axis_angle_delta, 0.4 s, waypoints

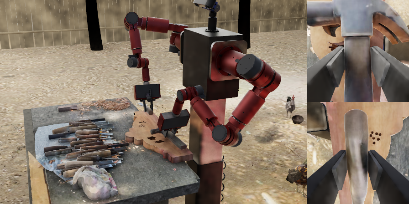R 254 -245 111, 4 33 -94, 99 -11 1, 29. L 243 47 81, 3 -44 -90, -100 -6 0, 36. Camera 910 1612 876, -33 -88 -34, -94 35 0

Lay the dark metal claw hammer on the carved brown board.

right position: -0.2 0.2 -2.3; rotation: 0.57 0.65 -0.51 0.5; gripper: 0.0
left position: 0.0 0.1 -1.0; rotation: 0.85 0.40 0.34 0.1; gripper: 0.0
